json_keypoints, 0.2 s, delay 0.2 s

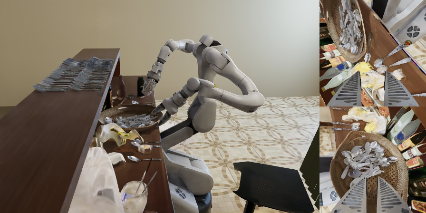R 386 -167 208, 46 33 -83, 88 -33 35, 28. L 357 234 159, 66 -24 -71, -47 61 -64, 67. Camera 488 1785 814, -10 -93 -34, -99 10 0
{"right": {"points": [330.9, -206.9, 307.1, 364.5, -159.4, 199.5, 406.6, -175.4, 216.3]}, "left": {"points": [277.6, 263.3, 244.8, 336.0, 260.9, 131.3, 377.0, 207.9, 187.0]}}

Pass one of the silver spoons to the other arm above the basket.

{"right": {"points": [372.6, -171.0, 317.6, 387.0, -126.0, 204.7, 432.6, -127.4, 220.2]}, "left": {"points": [298.7, 258.7, 241.4, 351.1, 251.1, 131.0, 368.9, 211.7, 152.8]}}
